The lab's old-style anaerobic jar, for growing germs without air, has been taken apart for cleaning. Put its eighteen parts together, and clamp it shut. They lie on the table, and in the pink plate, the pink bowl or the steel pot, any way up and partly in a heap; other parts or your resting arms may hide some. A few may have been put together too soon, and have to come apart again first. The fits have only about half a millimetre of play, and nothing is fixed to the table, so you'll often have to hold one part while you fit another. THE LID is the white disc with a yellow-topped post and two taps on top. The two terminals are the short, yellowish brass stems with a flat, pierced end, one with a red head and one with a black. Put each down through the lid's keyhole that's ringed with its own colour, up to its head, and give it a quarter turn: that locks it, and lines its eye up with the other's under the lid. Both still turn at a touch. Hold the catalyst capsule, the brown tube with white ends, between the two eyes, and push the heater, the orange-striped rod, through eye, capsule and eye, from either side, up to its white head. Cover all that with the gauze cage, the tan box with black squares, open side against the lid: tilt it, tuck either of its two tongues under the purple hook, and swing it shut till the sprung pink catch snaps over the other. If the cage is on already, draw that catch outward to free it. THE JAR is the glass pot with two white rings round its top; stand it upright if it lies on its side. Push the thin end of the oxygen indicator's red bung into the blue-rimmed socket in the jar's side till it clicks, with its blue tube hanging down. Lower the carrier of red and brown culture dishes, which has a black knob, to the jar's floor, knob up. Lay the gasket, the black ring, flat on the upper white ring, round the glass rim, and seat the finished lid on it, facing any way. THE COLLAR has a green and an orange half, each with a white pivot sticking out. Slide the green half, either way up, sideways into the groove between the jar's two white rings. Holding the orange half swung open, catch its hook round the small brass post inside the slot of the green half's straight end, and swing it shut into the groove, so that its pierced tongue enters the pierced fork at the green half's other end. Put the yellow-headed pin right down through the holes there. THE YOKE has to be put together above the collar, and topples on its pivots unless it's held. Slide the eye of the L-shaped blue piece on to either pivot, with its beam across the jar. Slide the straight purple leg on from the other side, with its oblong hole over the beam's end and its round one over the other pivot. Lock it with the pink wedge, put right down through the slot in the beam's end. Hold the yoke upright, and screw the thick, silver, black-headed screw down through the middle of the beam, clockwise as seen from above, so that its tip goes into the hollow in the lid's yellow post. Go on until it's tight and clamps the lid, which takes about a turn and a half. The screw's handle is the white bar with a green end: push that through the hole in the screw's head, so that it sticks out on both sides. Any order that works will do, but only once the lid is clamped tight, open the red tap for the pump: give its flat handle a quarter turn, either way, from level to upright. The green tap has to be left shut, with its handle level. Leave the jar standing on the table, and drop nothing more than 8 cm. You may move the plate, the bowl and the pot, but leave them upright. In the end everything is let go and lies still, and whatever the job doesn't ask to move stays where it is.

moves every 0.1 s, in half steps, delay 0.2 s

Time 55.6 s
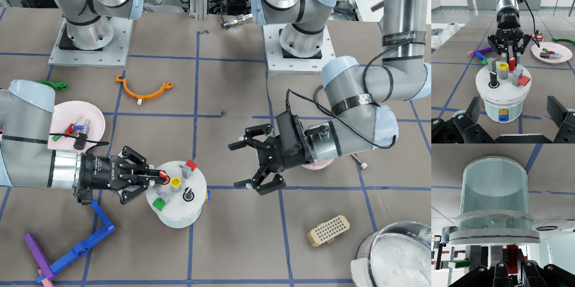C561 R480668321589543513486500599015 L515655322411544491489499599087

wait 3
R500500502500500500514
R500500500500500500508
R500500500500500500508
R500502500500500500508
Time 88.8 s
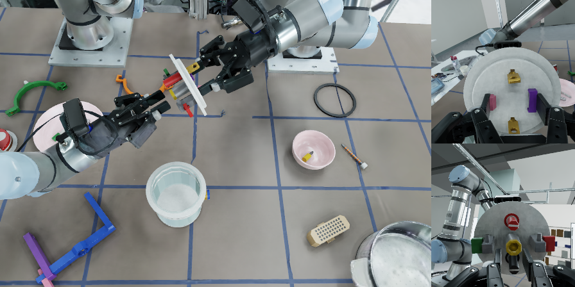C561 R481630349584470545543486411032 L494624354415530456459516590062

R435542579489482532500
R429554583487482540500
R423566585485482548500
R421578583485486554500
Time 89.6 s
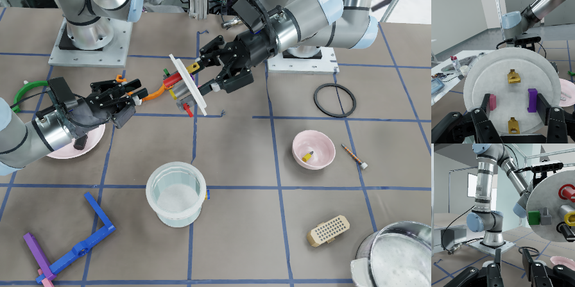C561 R466643366582500557557493418032 L494624354415530456459516590062

R431582541489508558500
R440572531491510552500
R450560523491510544500
R464544515495508532500
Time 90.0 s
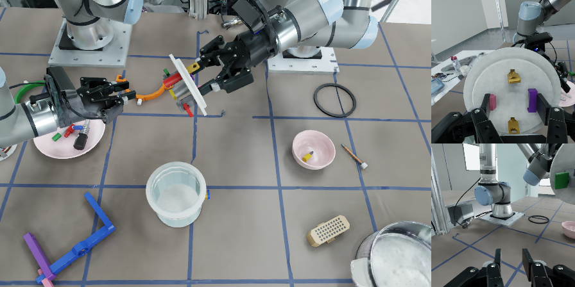C561 R456653372579524556557503418032 L494624354415530456459516590062

R476528510496506522500
R486516506498502512500
R494508504498502506500
R498502504
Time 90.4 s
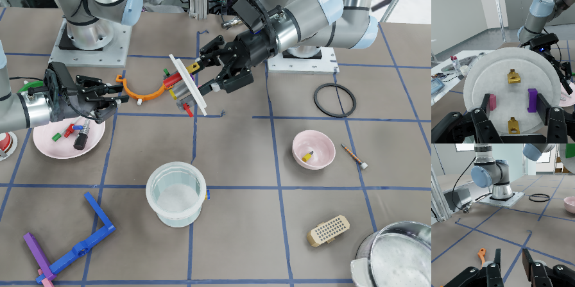C561 R451659374576538553554509416032 L494624354415530456459516590062

hold
hold
hold
R498502502500500502500
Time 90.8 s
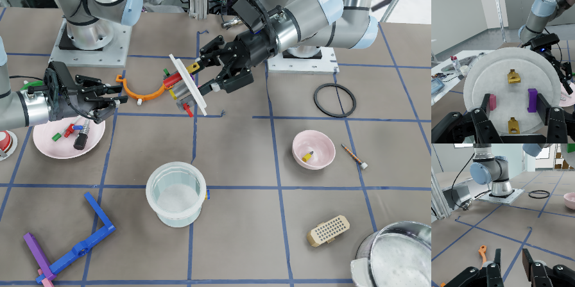C561 R451660374576539552553510416032 L494624354415530456459516590062

R492510502498502508500
R480522504498506516500
R466536505494510528500
R452550505493516538500
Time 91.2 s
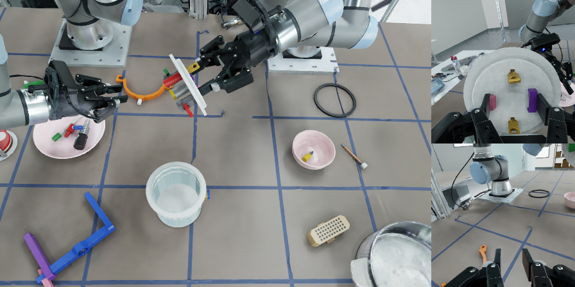C561 R451660375575541552553510416032 L494624354415530456459516590062

R438562505491524550500
R424570501489532558500
R412574497487540566500
R402574492485548570500
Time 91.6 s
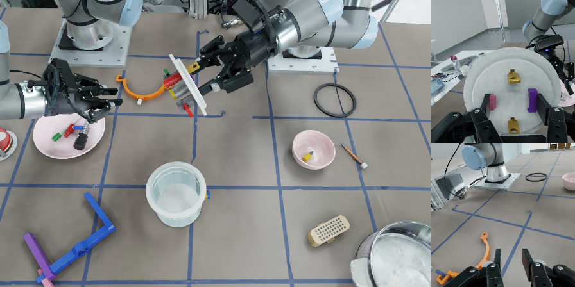C561 R445666375571553546546515412032 L494624354415530456459516590062

R394570488481556572500
R388562484479562572500
R384554482477568568500
R384542482477570564500
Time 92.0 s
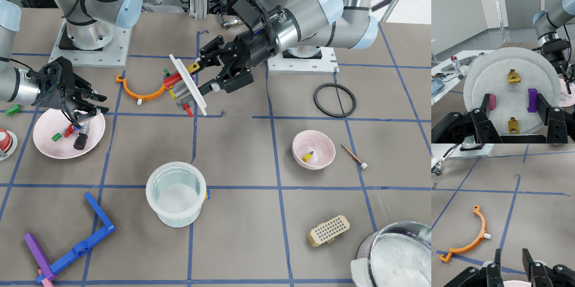C561 R434675375560574530524519405032 L494624354415530456459516590062

R388532484477570558500
R398520486477568550500
R410512487477560542500
R426506491481552534500
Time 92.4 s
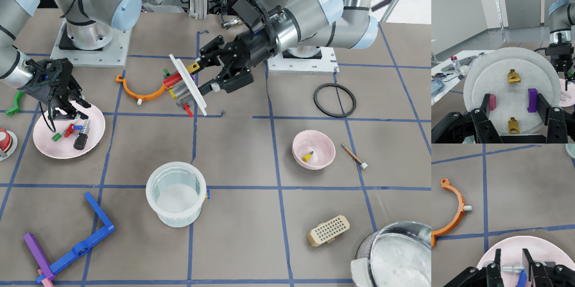C561 R421680373543590507491512401032 L494624354415530456459516590062

R446502493484538524500
R464500497490524516500
R480500498494514508500
R490500498498506504500
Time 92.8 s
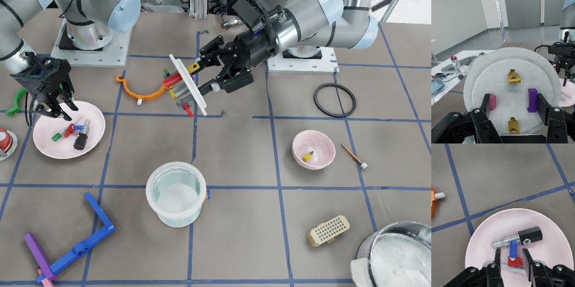C561 R411681372528596491469501405032 L494624354415530456459516590062

R494500498
hold
hold
hold
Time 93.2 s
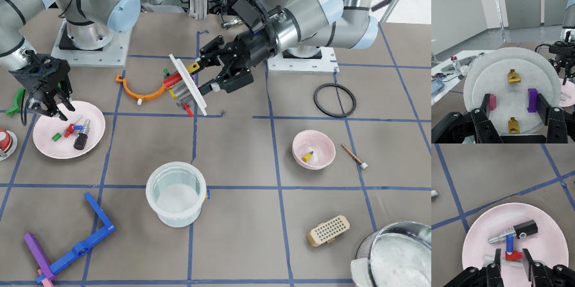C561 R410681372525596489465498406032 L494624354415530456459516590062

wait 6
R504508500500502500492
R506516498500502500492
R508528498500502500492
R510538498
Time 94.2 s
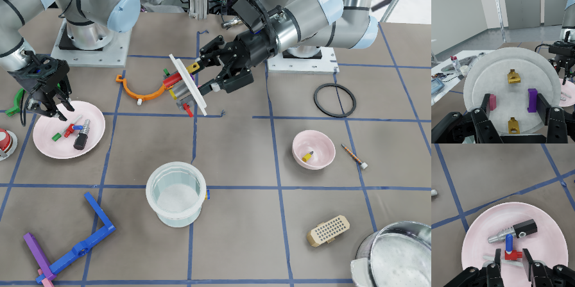C561 R409681371525596489465498406032 L494624354415530456459516590062

R510534498502502498495
R510538498
R512540498
R512540498
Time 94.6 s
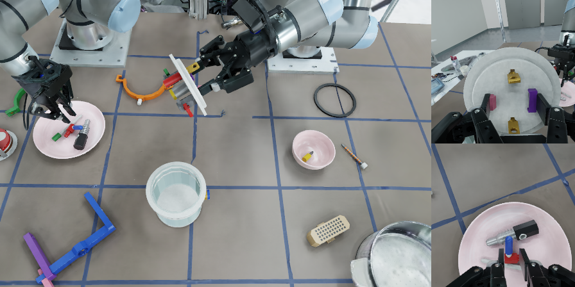C561 R410685371525596489464499407024 L494624354415530456459516590062

R514542498
R514542496
R512536498
R510530498
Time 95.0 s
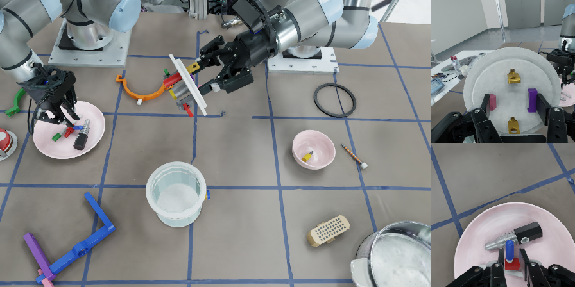C561 R411689370525596489464499407023 L494624354415530456459516590062

R508526500
R506518500
R504512500
R504508502500500500477
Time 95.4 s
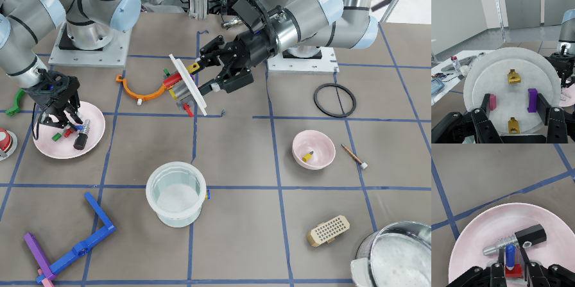C561 R412693370525596489464499407023 L494624354415530456459516590062

R502504502500500500477
R502504502500500500477
hold
R502502502500500500484
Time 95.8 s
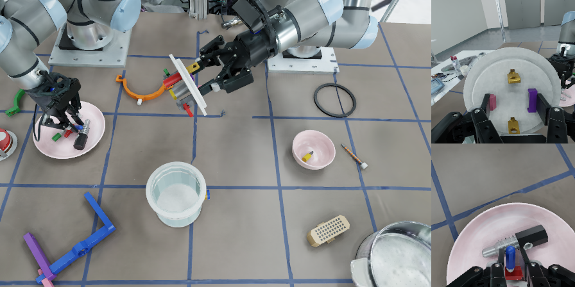C561 R412694370525596489464499407020 L494624354415530456459516590062

R502502502500500500488
R502488502500500500488
R502476502500500500488
R502476502
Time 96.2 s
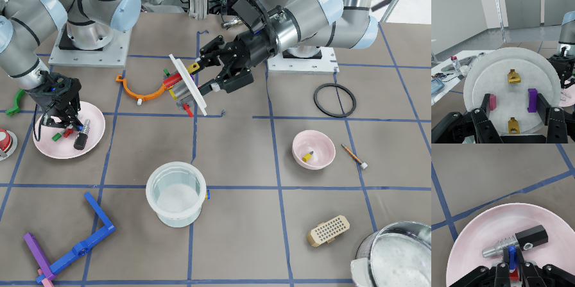C561 R413694370525596489464499407013 L494624354415530456459516590062

R500466500
R498460498
R498460498
R498456498
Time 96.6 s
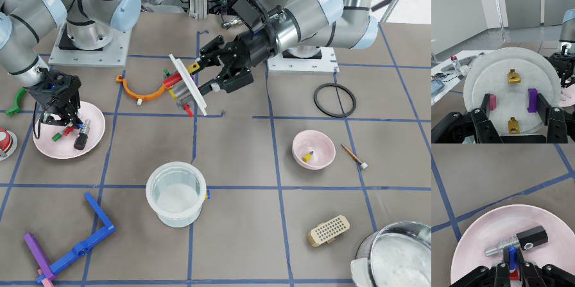C561 R413692370525596489464499407013 L494624354415530456459516590062

R498454498
R498462498
R498472498
R498482498
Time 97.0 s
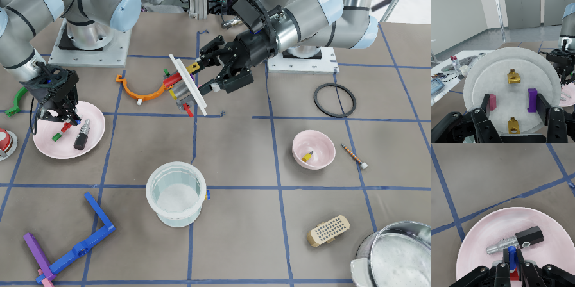C561 R413687370525596489464499407013 L494624354415530456459516590062

R498490498
R498494498
R498496498
R498498498
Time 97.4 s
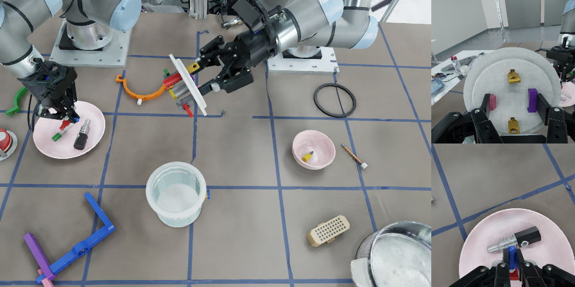C561 R413685370525596489464499407013 L494624354415530456459516590062

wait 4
L498506498502500498490
L496520492506498494490
L490542486510498486490
L482572480518496476490
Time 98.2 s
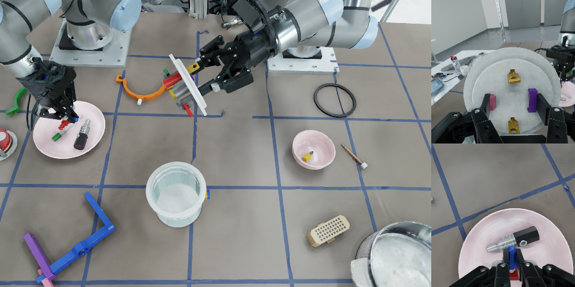C561 R413684370525596489464499407013 L494624354415531456459515590062

L476602480523496466490
L472632486529496454490
L472660500535498443490
L476680520537504431490
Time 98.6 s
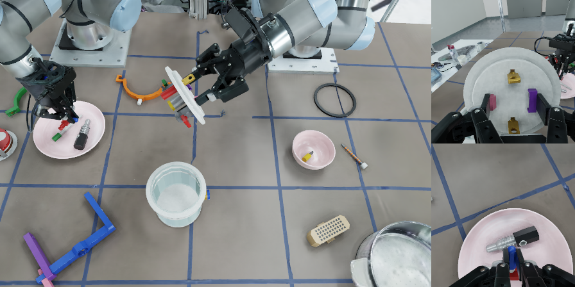C561 R413684370525596489464499407013 L493632352419540457459513590062

L485692544539510421490
L497694568539516413490
L513688588537524407490
L528672606534530405490
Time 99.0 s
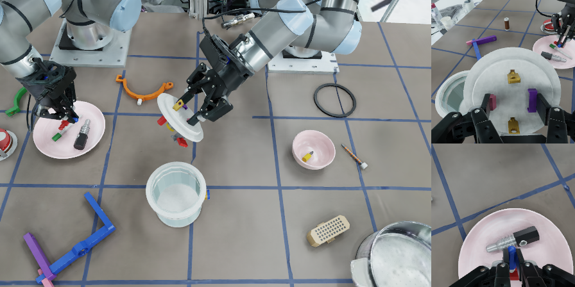C561 R413685370525596489464499407013 L489652353433566466462509592062

L542652613532536405490
L554626615529540410490
L560598609525540416490
L560572597521540426490
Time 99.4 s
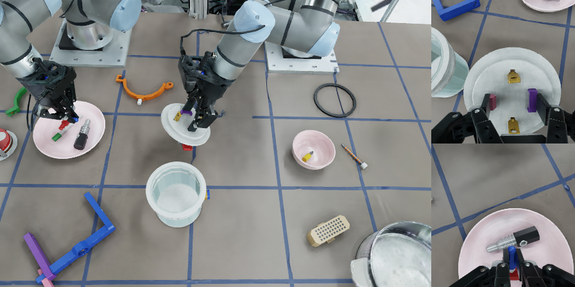C561 R413685370525596489464499407013 L492674364461591484476507597062

L553548579517534438490
L541530557513526454490
L529516538508518470490
L516508520504510484490
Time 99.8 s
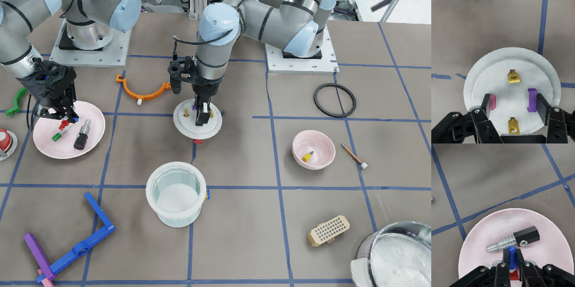C561 R413685370525596489464499407013 L499684376490599497493503600062

L508504510502506492490
L504502504
hold
hold
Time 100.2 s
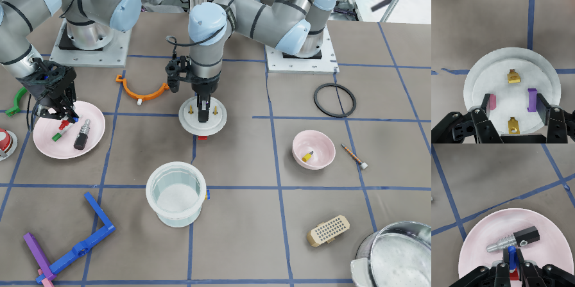C561 R413685370525596489464499407013 L501686380499600499499501600062

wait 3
L500506500
L500510500
L500518500
L500524500
L500524502
L500522502
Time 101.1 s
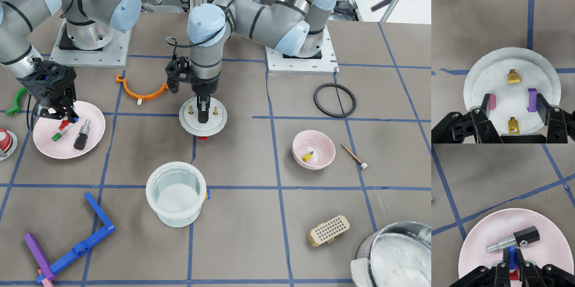C561 R413685370525596489464499407013 L501687379500600499500501600062

L500516502
L500514502
L500508500
L500506500
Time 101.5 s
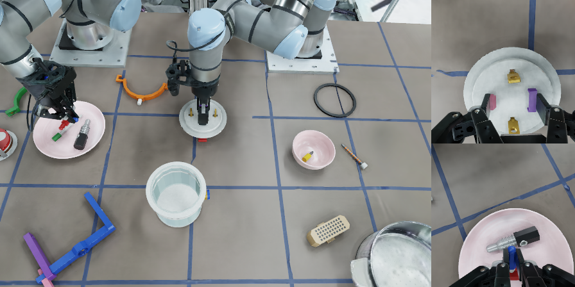C561 R413685370525596489464499407013 L501689380500600499500501600062

hold
hold
L500502502500498500514
L502500502500498500514
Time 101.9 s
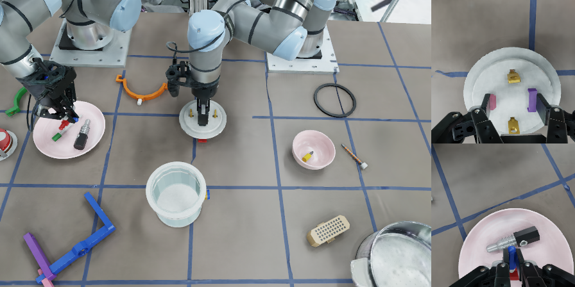C561 R413685370525596489464499407013 L501690379500600499500501600062

L502500502500500500514
L500500500500500500514
L500500500500500500511
hold
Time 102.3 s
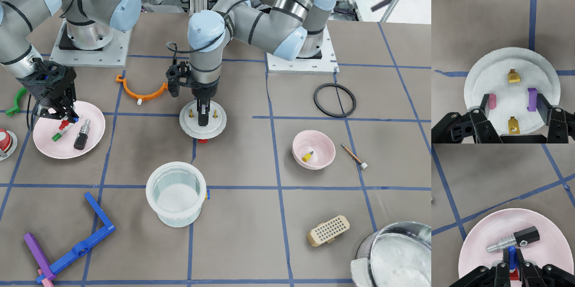C561 R413685370525596489464499407013 L501690380500600500499500600070

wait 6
L500486500
L500474500
L500474500
L500466500
L500462500
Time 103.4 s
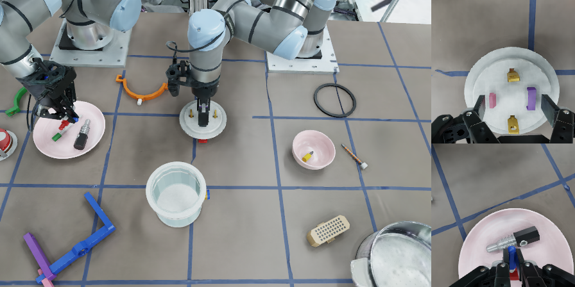C561 R413685370525596489464499407013 L501689380500600500499500600075

L500460500
L500458500
L500456500
L500464500
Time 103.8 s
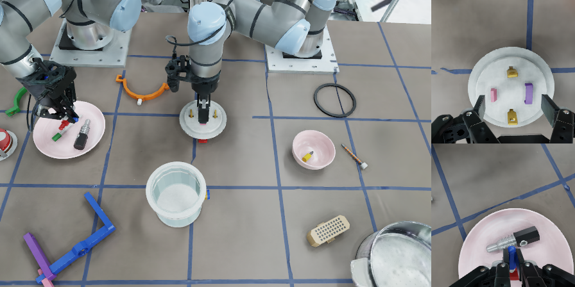C561 R413685370525596489464499407013 L501685380500600500499500600075

L500474500
L500484500
L500492500
L500496500
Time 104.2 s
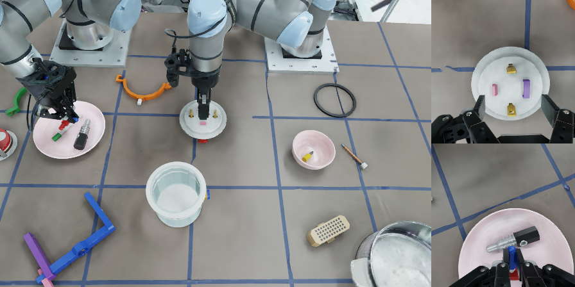C561 R413685370525596489464499407013 L501680380500600500499500600075

hold
hold
hold
hold
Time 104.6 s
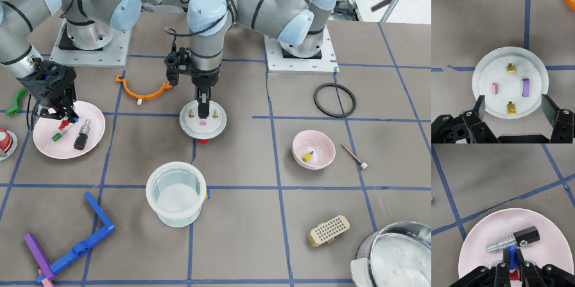C561 R413685370525596489464499407013 L501679380500600500499500600076

R502498498500502500490
R506494492502506498490
R512488484504514496490
R518480474506522494490
R527472464510530492490
R535464453512540490490
R543456445514546488490
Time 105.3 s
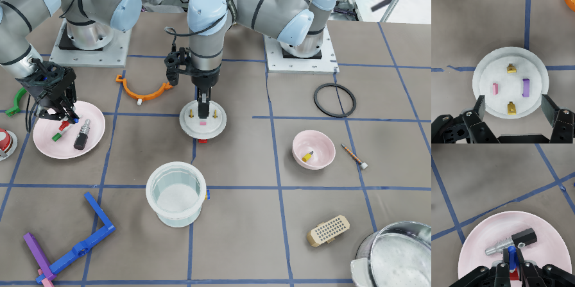C561 R414683368526596489459501409013 L501679380500600499499501600076

R551450439516552486490
R559446435520558486490
R565442435522560484490
R571440435522562484490
